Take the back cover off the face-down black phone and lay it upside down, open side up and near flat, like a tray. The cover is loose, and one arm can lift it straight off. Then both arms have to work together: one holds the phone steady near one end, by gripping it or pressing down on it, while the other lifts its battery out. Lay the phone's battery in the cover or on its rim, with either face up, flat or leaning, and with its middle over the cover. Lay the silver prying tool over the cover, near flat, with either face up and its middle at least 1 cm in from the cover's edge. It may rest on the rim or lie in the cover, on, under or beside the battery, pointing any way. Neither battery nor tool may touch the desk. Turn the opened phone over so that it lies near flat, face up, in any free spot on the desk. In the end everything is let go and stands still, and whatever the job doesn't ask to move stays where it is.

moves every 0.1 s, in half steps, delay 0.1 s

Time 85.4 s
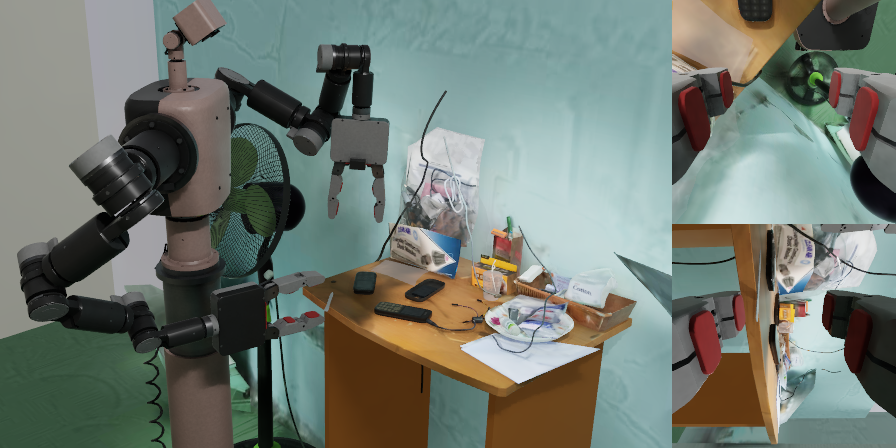C520 R489702680584500554503400497071e364664595 L513675751496600502401496515106e492617779

R515520508
R515522510500500500486
R515520508498500500471
R515520508498500500489
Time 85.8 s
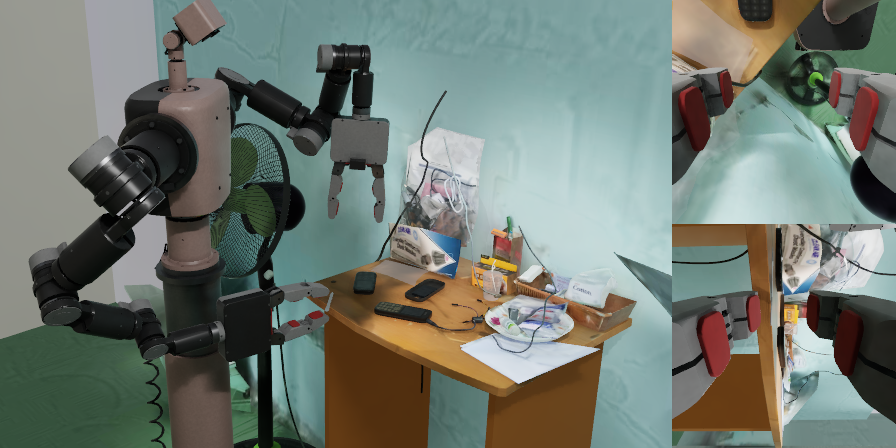C520 R492706682584500554502400497037e369667597 L513675751496600502401496515106e492617779

R509512505500500500505
R504504504500500500485
R502502502
R504502502500500500488
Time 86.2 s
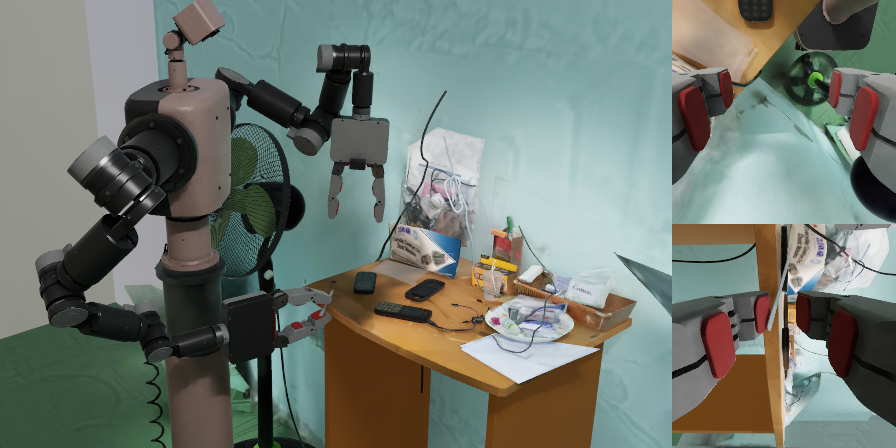C520 R494708682584500554502400497029e371668598 L513675751496600502401496515106e492617779

R504502502500500500485
hold
R500500502500500500507
R500500500
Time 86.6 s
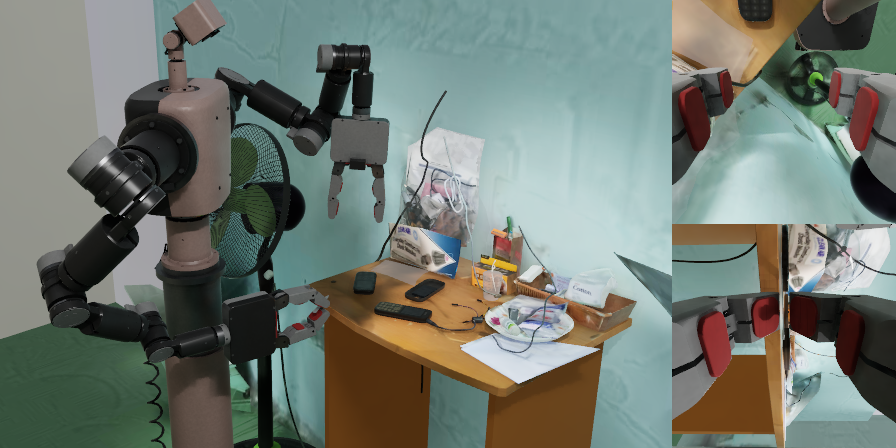C520 R494708683584500554502400497008e372668598 L513675751496600502401496515106e492617779

hold
hold
hold
hold
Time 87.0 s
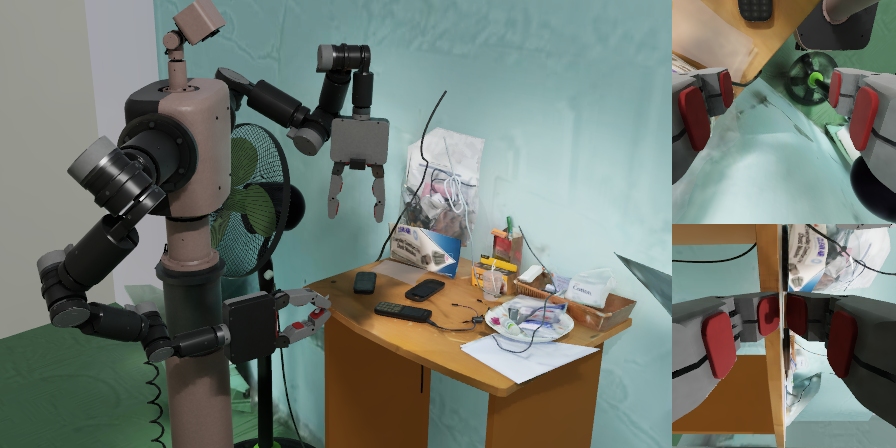C520 R494708683584500554502400497010e372668598 L513675751496600502401496515106e492617779

R500496500
R502492500
R500486500
R500482502
